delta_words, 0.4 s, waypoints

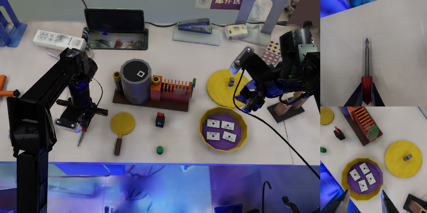R 223 610 372, -38 87 32, 63 0 77, 42. L -237 821 369, -6 91 -41, -96 6 28, 15. Camera 840, 1 88 47, 100 -1 0

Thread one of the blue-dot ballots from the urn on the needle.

R left 13 down 49 near 13 tipnear 4 ccw 10 tipright 9 open 1 L right 8 up 33 near 2 tipaway 4 cw 6 tipright 4 close 15
